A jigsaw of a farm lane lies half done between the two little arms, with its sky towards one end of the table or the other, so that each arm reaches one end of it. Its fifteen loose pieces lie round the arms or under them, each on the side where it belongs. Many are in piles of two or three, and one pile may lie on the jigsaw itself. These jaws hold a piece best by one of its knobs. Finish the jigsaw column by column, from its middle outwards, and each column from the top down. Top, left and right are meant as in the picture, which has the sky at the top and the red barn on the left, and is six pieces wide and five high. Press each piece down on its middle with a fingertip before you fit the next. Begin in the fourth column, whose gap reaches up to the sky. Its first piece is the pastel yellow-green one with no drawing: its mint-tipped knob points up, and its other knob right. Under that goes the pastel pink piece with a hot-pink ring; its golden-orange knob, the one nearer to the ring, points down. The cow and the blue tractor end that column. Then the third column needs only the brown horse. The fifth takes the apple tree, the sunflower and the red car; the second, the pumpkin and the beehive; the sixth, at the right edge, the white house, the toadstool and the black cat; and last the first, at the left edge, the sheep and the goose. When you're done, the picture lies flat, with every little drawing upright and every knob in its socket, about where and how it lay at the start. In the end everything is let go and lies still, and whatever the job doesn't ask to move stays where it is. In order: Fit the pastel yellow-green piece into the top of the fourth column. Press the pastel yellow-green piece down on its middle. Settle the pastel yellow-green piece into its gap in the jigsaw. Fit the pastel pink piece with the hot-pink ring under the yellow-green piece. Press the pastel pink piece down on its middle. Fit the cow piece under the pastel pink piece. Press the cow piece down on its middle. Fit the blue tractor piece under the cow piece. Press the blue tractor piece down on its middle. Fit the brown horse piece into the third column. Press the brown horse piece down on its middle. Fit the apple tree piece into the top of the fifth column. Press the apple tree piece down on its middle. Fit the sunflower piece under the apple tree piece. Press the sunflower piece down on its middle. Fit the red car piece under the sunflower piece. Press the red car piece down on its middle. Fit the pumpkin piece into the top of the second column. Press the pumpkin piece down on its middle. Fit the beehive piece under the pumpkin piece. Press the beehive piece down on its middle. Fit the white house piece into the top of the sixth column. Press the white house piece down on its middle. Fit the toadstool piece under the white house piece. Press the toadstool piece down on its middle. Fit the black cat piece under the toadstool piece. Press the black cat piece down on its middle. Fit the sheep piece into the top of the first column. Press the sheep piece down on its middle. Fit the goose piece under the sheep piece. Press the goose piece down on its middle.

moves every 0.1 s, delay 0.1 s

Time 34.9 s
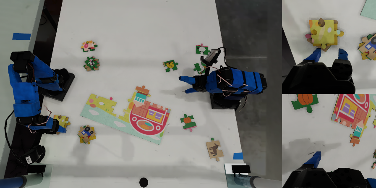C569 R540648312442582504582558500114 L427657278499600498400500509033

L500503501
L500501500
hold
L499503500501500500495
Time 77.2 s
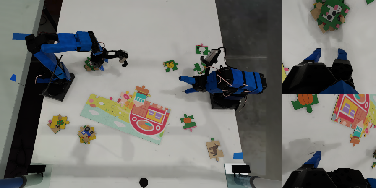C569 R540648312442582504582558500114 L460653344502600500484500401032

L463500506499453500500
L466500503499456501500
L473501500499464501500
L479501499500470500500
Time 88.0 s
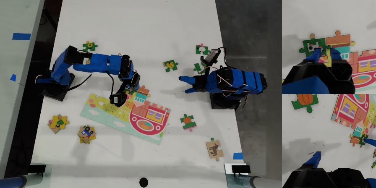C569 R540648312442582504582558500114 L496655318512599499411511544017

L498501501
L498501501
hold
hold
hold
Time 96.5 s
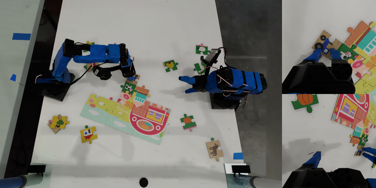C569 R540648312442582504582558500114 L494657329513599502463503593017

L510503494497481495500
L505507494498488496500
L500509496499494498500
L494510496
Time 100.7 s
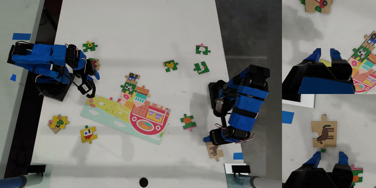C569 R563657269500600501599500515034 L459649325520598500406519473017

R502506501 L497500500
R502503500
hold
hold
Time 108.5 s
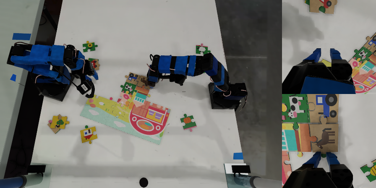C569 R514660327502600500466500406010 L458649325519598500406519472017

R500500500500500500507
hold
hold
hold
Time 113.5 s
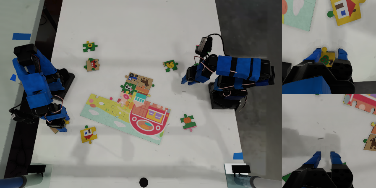C569 R543649321480598507598521494018 L435657283500600499506501600032

R502501500 L499503501
hold
hold
hold
hold
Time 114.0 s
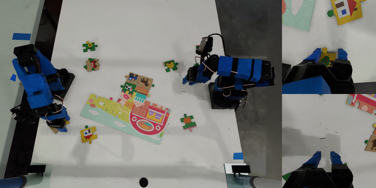C569 R543649320480598507598521495018 L435657283500600500506500600032

hold
hold
hold
hold
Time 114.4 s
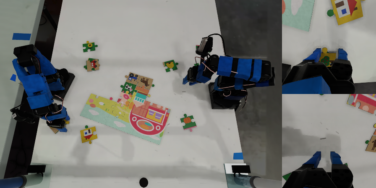C569 R544649320480598507598520495018 L434658283500600500507500600032

L499502500500501500495
L498505501501502500495
L499507501501501500489
L500507502501500500489
L500504502500500500489
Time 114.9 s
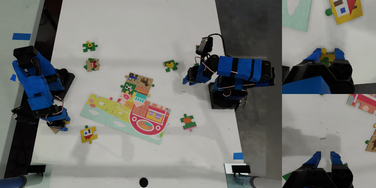C569 R544649320480598507598520495018 L434660283500600500509500600021

L500501502500500500489
L500501502501500500491
L500501501501500500493
L500500501501500500494
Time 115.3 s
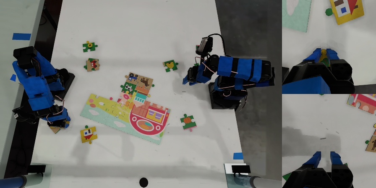C569 R544649320480598507598520495018 L434660283500600500509500600010

L500500501500500500495
L500500501500499500495
L502492499500497500509
L504484499501496500500
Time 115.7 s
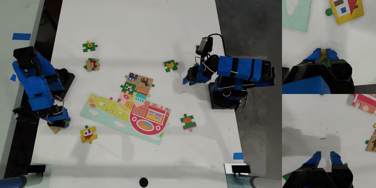C569 R544649320480598507598520495018 L434660284499600502509498600010

L512480500499484500500
L519480501498471499500
L525487506499460499500
L528494509498454499500
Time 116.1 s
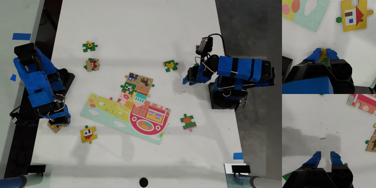C569 R544649320480598507598520495018 L440654285499600502474497597010

L529498512499450499500
L529499514499450499500
L527499517499450499500
L525499520500449499500
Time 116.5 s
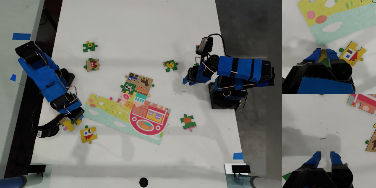C569 R544649320480598507598520495018 L451653291499600500416499555010

L524499522500449500500
L523499523500450499500
L520500524500450499500
L518499526500449499500
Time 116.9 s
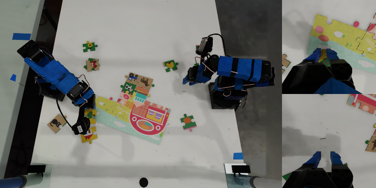C569 R544649320480598507598520495018 L459653300499600500401499484010

L516499527500451499500
L515499527500452499500
L512499525500457499500
L509499523500462499500
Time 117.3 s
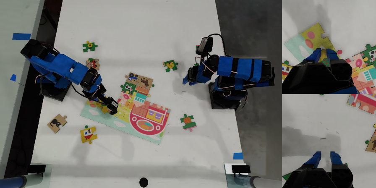C569 R544649320480598507598520495018 L465653311500600499433499426010

L504506520500470500500
L501512517500476499500
L499513511500486499500
L497512507500493501500
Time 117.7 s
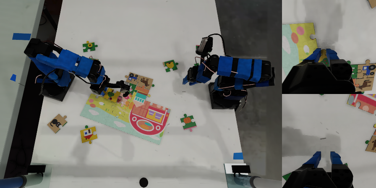C569 R544649320480598507598520495018 L466657317501600499461500408010

L498506504500496500500
L499501502
L501499501
hold
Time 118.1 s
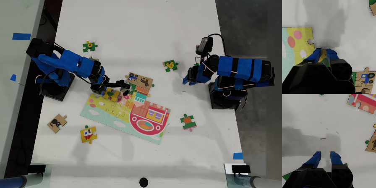C569 R544649320480598507598520495018 L465659317499600499462499407010

hold
hold
hold
hold
hold
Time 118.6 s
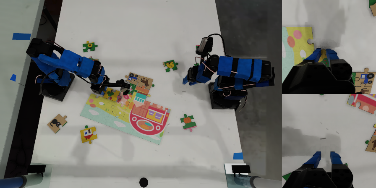C569 R544649320480598507598520495018 L465659318499600499464499407010

L503501501500501500500
L505503501
L502504501
L498505501
L497505501
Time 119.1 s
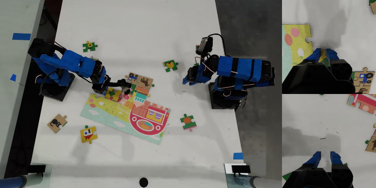C569 R544649320480598507598520495018 L467659318502600499465500406010

L497503500
L499502500
hold
hold
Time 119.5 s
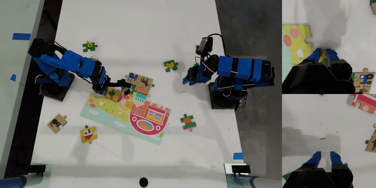C569 R544649320480598507598520495018 L466660318501600499465500406010

hold
hold
L498499500500500501500
L498498500500498500500
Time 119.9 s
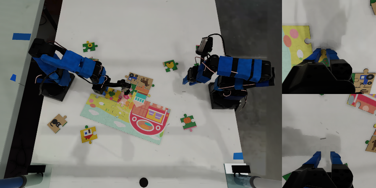C569 R544649320480598507598520495018 L466660318501600499464500407010

L499498500
hold
hold
hold
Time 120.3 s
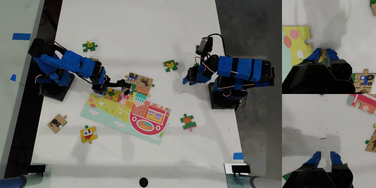C569 R544649320480598507598520495018 L466660318501600499464500407010

L499499500500499500514
L500499500500500500507
hold
hold
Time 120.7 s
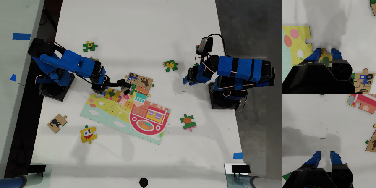C569 R544649320480598507598520495018 L466660318501600499465500406018

hold
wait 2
L501498498500502500500
L503496495500504500500
L505492498500506498500
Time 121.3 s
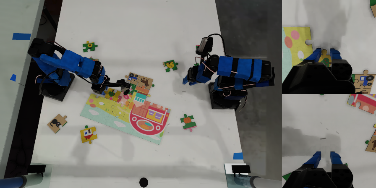C569 R544649320480598507598520495018 L465660318499600499465499406017

L509488500499506496500
L517493500499514492500
L525498498500521488500
L524500498500520488500
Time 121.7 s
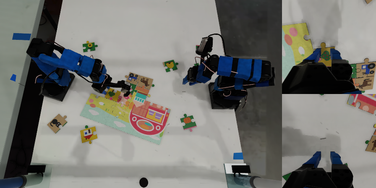C569 R544649320480598507598520495018 L471657317508600498446503416017

L521500499501518489500
L513504500501512492500
L506508500501507495500
L499510501500503498500
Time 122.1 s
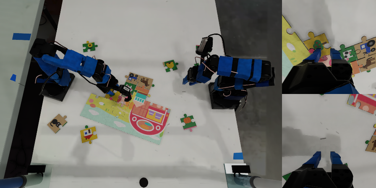C569 R544649320480598507598520495018 L477658317520598496432511428017

L493511502
L494508502
L493507502
L494506502
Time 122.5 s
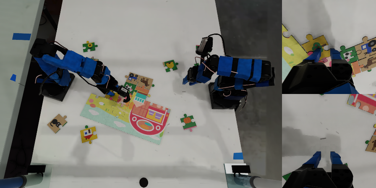C569 R544649320480598507598520495018 L477659317524597496432514428017

L494506502500500503500
L501495500500500503500
L507483499500500504500
L507486499
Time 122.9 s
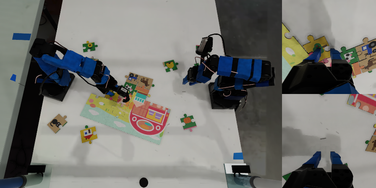C569 R544649320480598507598520495018 L476658317520598496431511428017

L506494499
hold
hold
L502493504500499499515
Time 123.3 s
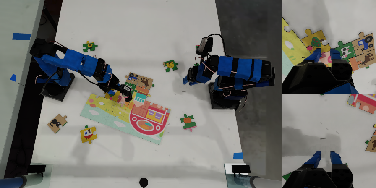C569 R544649320480598507598520495018 L478656317520598496431511428017

L502487508500497500515
L503491524500489501511
L503497538501484501500
L497500552501478504500
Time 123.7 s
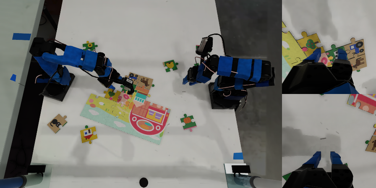C569 R544649320480598507598520495018 L478653326518598500442510419032

L492501560500475506500
L484500562499474505500
L478500560499474505500
L470500556498474505500
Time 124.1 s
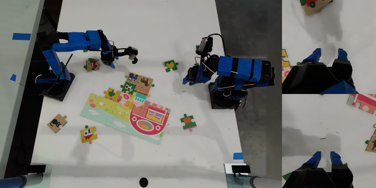C569 R544649320480598507598520495018 L472653351508600504476506403032

L466500553497475504500
L465500543497478503500
L466500536497481502500
L472507524498485502500
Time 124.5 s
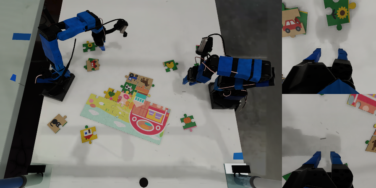C569 R544649320480598507598520495018 L458653370502600501509501400032

L477514515499488501500
L486515506499494500500
L491513501499497500500
L497508499
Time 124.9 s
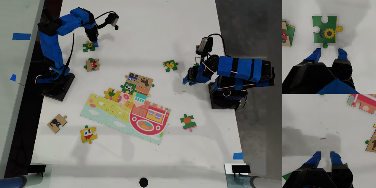C569 R544649320480598507598520495018 L452658374501600500520500402032

L498503500
hold
hold
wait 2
L499504501500501500495
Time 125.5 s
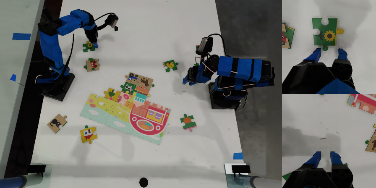C569 R544649320480598507598520495018 L452658374501600500520500402032

L498506501500501500495
L498507499500500500489
L499506499500500500489
L500503498500500500489
